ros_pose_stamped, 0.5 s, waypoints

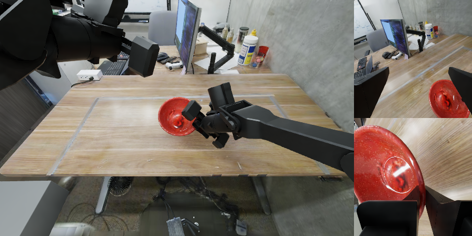R 432 -40 123, 54 42 -73, -33 -70 -64, 3. L 439 119 422, 86 -40 -32, -48 -84 -25, 86. Camera 76 27 544, 69 0 -72, -1 -100 -1
right_pose: {position: {x: 0.4316, y: -0.0403, z: 0.1226}, orientation: {x: -0.896, y: 0.253, z: -0.217, w: 0.294}}
right_gripper: {position: 0.0032}
left_pose: {position: {x: 0.4387, y: 0.1190, z: 0.4216}, orientation: {x: 0.763, y: -0.278, z: 0.581, w: 0.051}}
left_gripper: {position: 0.0860}

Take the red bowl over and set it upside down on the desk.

right_pose: {position: {x: 0.4524, y: -0.0350, z: 0.2521}, orientation: {x: -0.802, y: 0.125, z: -0.445, w: 0.377}}
right_gripper: {position: 0.0001}
left_pose: {position: {x: 0.4386, y: 0.1190, z: 0.4217}, orientation: {x: 0.763, y: -0.278, z: 0.581, w: 0.051}}
